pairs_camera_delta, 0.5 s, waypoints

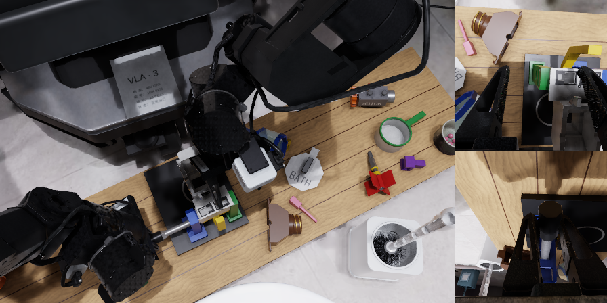R -125 141 698, 28 29 91, -42 -82 39, 17. L 17 59 654, 19 80 56, -88 39 -26, 60. Camera 912, 0 -35 -94

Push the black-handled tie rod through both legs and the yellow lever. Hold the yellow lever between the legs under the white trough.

R: position x=+0 y=+0 z=+0 grip=-17 | L: position x=+5 y=+2 z=+12 rotation rx=+4.2 ry=-33.5 rz=-10.3 grip=+12
